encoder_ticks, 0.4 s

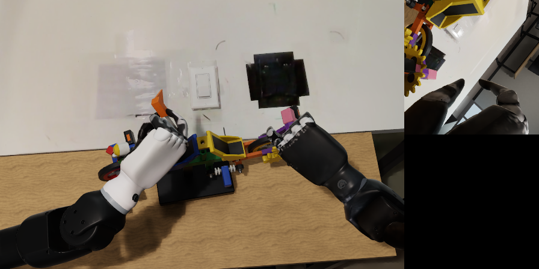R joints -56 -65 53 -40 -51 25 14, 434 -145 297, 73 30 -61, 35 60 72, 17, tips 14 90 168, 13 126 188, 6 91 124, -8 97 116, -31 110 118. L joints -65 43 -50 -32 91 -2 -32, 473 41 348, 96 -8 -27, 5 -90 44, 13, tips -11 101 161, -12 141 168, -3 110 116, 11 112 111, 35 114 109. Camera 139 15 1118, 35 -4 -94, -12 -99 0
1406,1306,2649,1591,1469,2329,2210,17,14,90,168,13,126,188,6,91,124,-8,97,116,-31,110,118,1306,2534,1484,1679,3082,2025,1689,13,-11,101,161,-12,141,168,-3,110,116,11,112,111,35,114,109

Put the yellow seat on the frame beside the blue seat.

1580,1282,2489,1606,1624,2343,2062,24,14,91,168,13,126,188,6,91,124,-8,97,116,-31,110,118,1254,2457,1383,1675,3265,1934,1608,0,-11,101,162,-12,140,168,-3,110,116,11,112,111,35,114,109
